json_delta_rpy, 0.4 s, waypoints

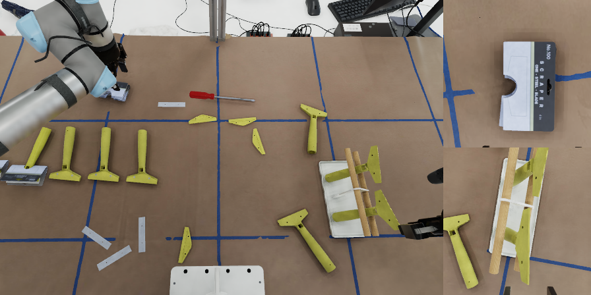R 211 -429 225, 0 0 -100, 16 -99 0, 41. L 718 333 76, -8 1 -100, 98 -17 -8, 82. Camera 188 6 779, 36 -2 -93, -2 -100 2

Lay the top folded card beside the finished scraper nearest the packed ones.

{"right": {"position": {"x": -0.2, "y": -0.1, "z": -0.2}, "grip": 0.46}, "left": {"position": {"x": 4.2, "y": 0.8, "z": 2.4}, "rotation": {"roll": -0.4, "pitch": 0.2, "yaw": -0.8}, "grip": 0.94}}
